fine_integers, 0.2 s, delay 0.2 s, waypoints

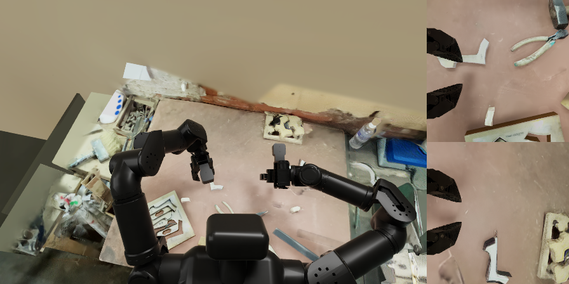R 419 -189 87, 34 1 -94, 1 -100 0, 38. L 409 115 77, -13 -4 -99, -32 95 1, 40. Camera -22 36 1176, 49 3 -87, 4 -100 -1
41938,-18863,8669,-30893,-182,-5340,3752,40882,11496,7704,4879,-29647,258,4043

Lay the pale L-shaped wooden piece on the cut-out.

41874,-21869,8869,-30931,341,-5312,3838,42753,9979,7504,4852,-30414,200,4017
